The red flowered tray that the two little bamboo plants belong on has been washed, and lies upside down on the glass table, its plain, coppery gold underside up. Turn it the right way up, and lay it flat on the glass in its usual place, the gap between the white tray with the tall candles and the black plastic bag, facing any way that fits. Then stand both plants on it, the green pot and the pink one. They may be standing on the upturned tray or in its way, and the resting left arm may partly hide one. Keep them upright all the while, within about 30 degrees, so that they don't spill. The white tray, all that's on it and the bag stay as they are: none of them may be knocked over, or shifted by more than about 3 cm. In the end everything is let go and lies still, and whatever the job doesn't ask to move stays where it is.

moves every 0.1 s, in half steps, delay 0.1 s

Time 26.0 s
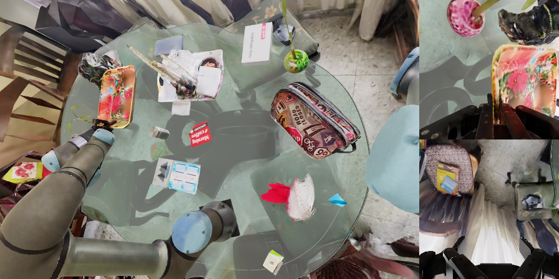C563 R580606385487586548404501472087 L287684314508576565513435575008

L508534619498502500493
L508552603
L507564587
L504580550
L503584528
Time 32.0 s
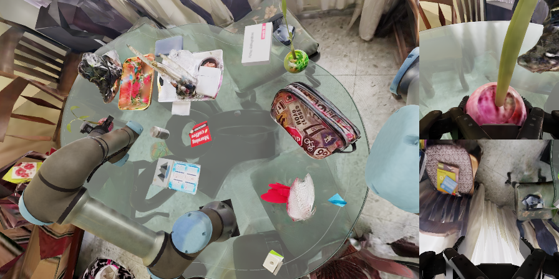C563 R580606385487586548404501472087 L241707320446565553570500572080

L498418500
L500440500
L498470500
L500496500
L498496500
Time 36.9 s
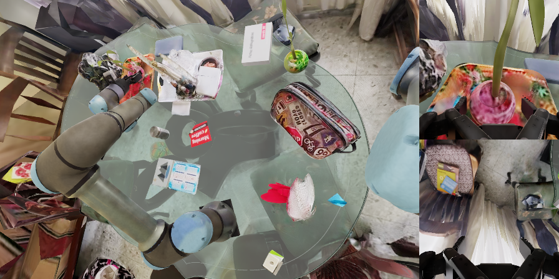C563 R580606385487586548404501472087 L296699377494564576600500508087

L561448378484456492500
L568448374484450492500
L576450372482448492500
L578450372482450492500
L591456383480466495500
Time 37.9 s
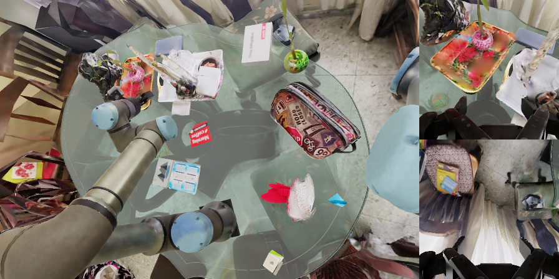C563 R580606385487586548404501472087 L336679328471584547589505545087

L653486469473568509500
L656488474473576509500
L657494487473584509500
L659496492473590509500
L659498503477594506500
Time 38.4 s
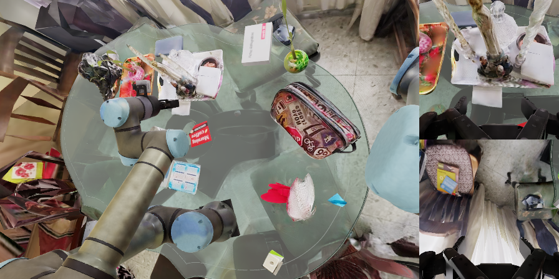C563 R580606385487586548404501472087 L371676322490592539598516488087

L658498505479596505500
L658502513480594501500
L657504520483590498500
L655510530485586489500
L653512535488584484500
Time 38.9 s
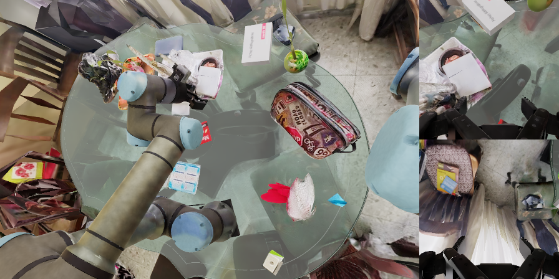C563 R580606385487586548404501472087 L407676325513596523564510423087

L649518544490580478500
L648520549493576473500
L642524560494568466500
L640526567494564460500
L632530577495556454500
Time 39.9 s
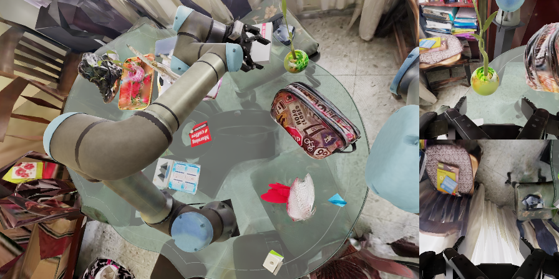C563 R580606385487586548404501472087 L467687353569570480474499404087

L518508516498506490500
L506504509
hold
hold
hold
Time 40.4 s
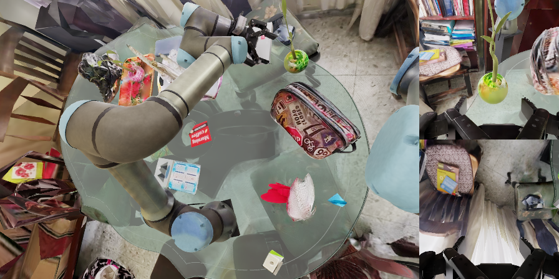C563 R580606385487586548404501472087 L471688357573564476469500405087

hold
L519518493
L540538486
L554554479
L552554477
L549550480
L545546483
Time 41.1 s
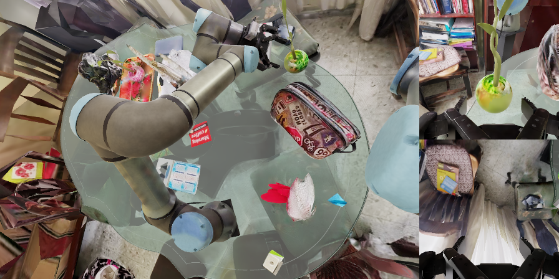C563 R580606385487586548404501472087 L480697354573564476469500405087

L543542483
L541540484
L541540484
L541540484
L526526490
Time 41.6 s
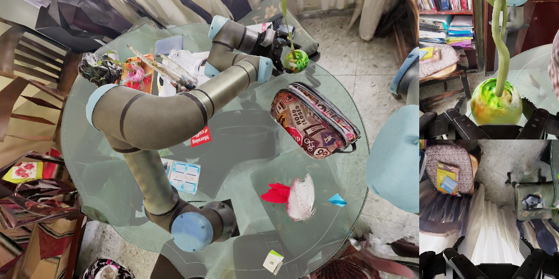C563 R580606385487586548404501472087 L490705350573564476469500405087

L511512493
hold
hold
L500502500500500500460
L500502500500500500460
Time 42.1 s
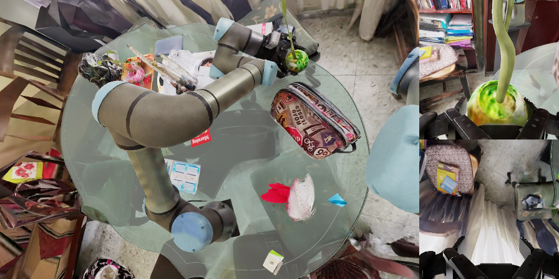C563 R580606385487586548404501472087 L492708349573564476469500405087

L502502500500500500460
L501504498500500500460
L501484498500500500460
L500464498500500500460
L502434500
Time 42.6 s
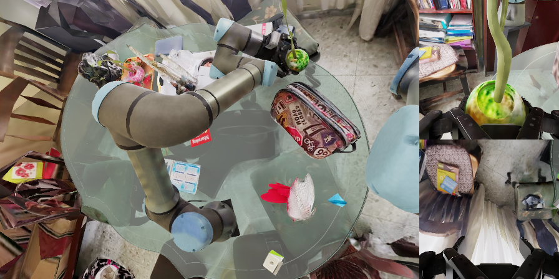C563 R580606385487586548404501472087 L492707349573564476469500405080

L502418501
L502440501
L502472501
L502496501
L502496501
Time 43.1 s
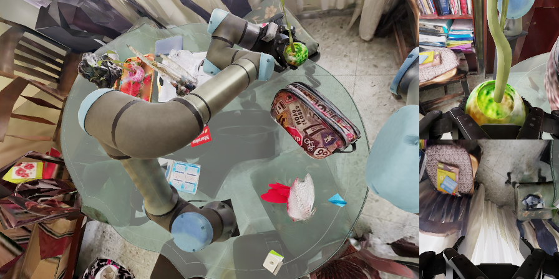C563 R580606385487586548404501472087 L492696349573564476469500405080

L502496501
L502496501
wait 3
L491474498
L481448498
L450412489500492500490
L428398482500482500490
L407384473500474500490
L403384474500472500490
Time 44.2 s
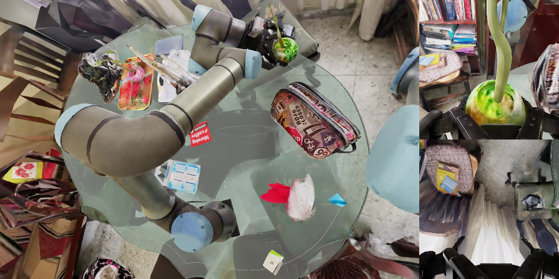C563 R580606385487586548404501472087 L483680347574564481476500403080

L390396469500464500490
L378410466500458500490
L365438461500448500490
L359452460500444500490
L351478456500436500490
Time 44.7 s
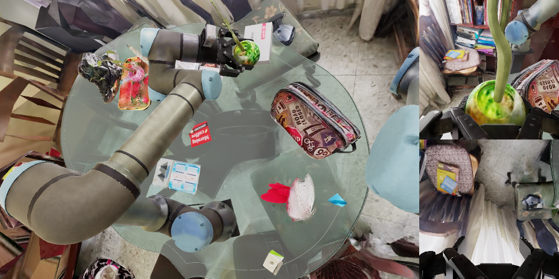C563 R580606385487586548404501472087 L457659340577564506507500400080

L349486456500436500490
L347502455500434500490
L348508457498434500490
L347518455498432500490
L348520457500432500490
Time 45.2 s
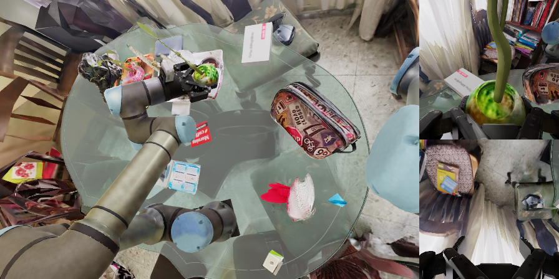C563 R580606385487586548404501472087 L423658330564564542555500417080

L346524459500434500490
L345526463500436500490
L343528472500442500490
L343530478500446500490
L341532489500456500490
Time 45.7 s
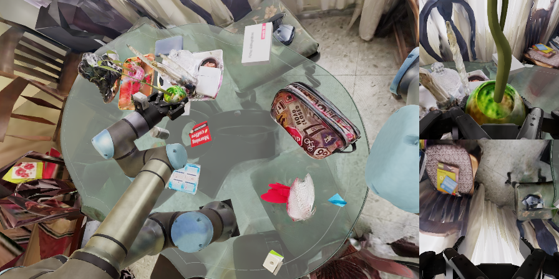C563 R580606385487586548404501472087 L388663322536564568588500453080

L345534496498462500490
L345534513498472500490
L348532525500476500490
L349534539500488500490
L353536546
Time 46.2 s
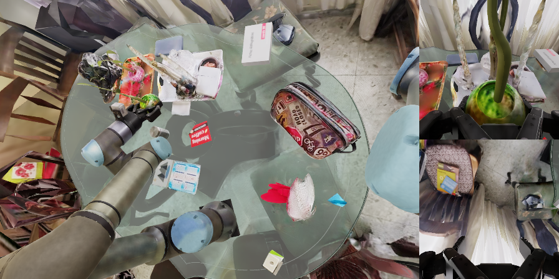C563 R580606385487586548404501472087 L353670324518564575597500477080

L360536561500506500490
L367538569500512500490
L370538577500520500490
L371538579498522500490
L373540580500522500490
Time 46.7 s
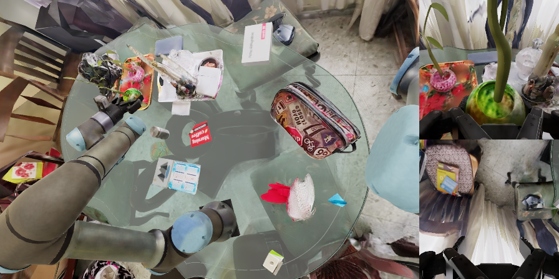C563 R580606385487586548404501472087 L322677339523564573595500470080

L375540580500520500490
L393558569500518500490
L410570561500514500490
L446594542500508500490
L468602530
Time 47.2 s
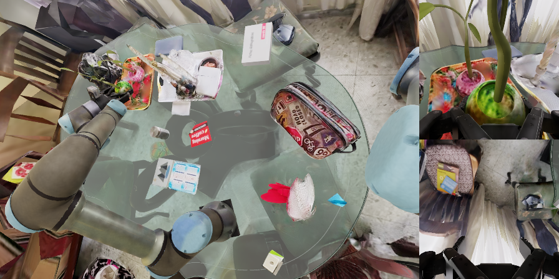C563 R580606385487586548404501472087 L298689356533564569590500457080

L491586513
L496558507
L500536500
L500534500
L500522498
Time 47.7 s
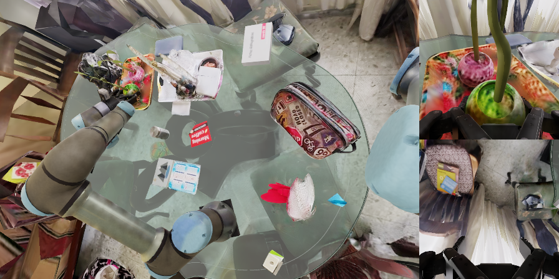C563 R580606385487586548404501472087 L296704358534564569590500456079

L500512498
hold
hold
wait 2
L500502498498500500514
L500502498498500500508
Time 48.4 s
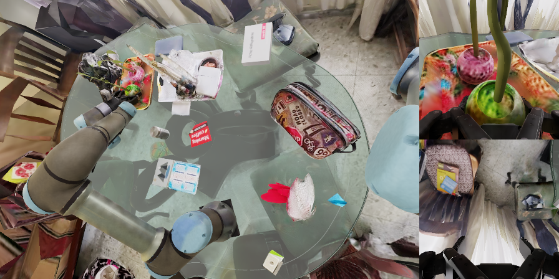C563 R580606385487586548404501472087 L296706358534564569590500456079

L496492491500500500508
L492482485
L484466467
L479458454
L471444441
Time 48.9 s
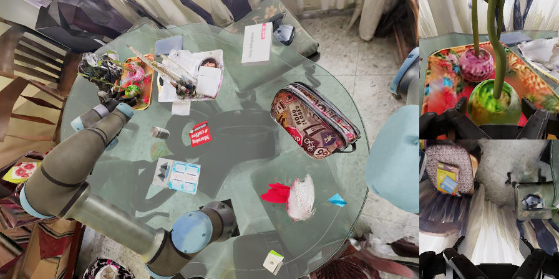C563 R580606385487586548404501472087 L294703355534564569590500456088

L470442437
L467432430
L463428423
L464430426
L467438434
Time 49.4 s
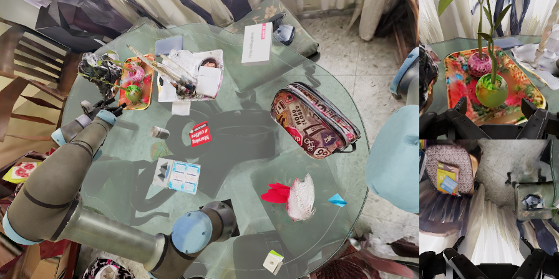C563 R580606385487586548404501472087 L286688339534564569590500456088

L479456454
L484466467
L492484485
L497490495
hold
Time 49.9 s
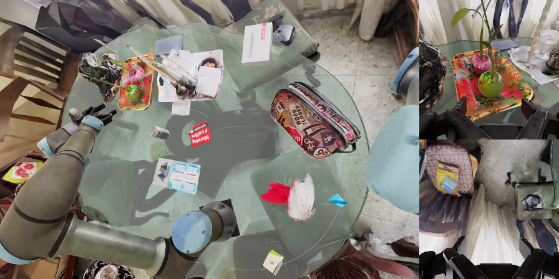C563 R580606385487586548404501472087 L282681331534564569590500456088

hold
hold
hold
hold
hold
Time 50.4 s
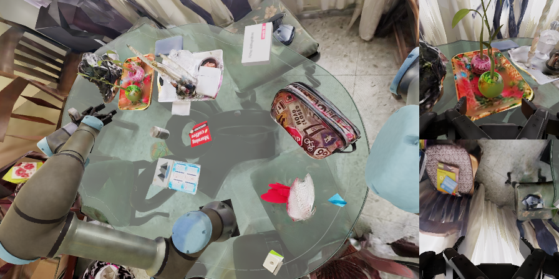C563 R580606385487586548404501472087 L282680331534564569590500456088

hold
hold
hold
hold
hold
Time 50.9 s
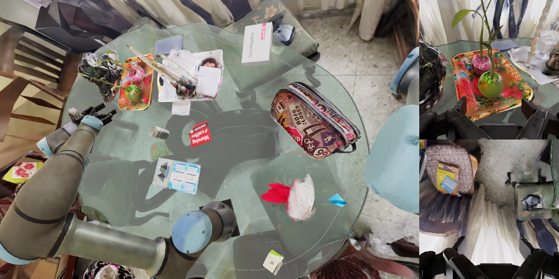C563 R580606385487586548404501472087 L282680331534564569590500456088

hold
hold
hold
hold
hold
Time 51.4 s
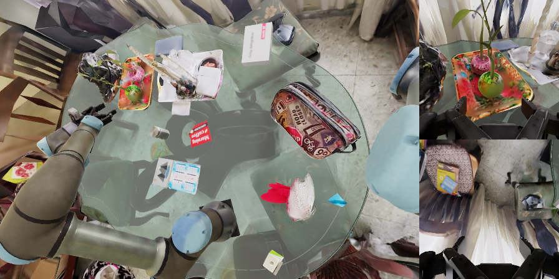C563 R580606385487586548404501472087 L282680331534564569590500456088

done
